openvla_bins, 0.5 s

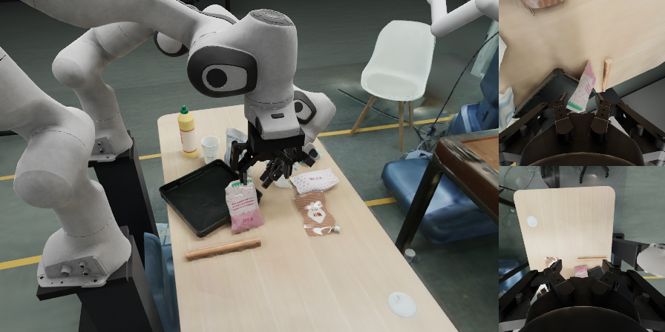R 34 25 746, 0 77 63, -97 14 -17, 85. L 52 48 1167, -60 77 22, 6 32 -95, 57. Camera 909, 0 -77 -63

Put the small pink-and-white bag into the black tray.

128 128 128 128 128 128 255 100 163 140 105 148 132 170
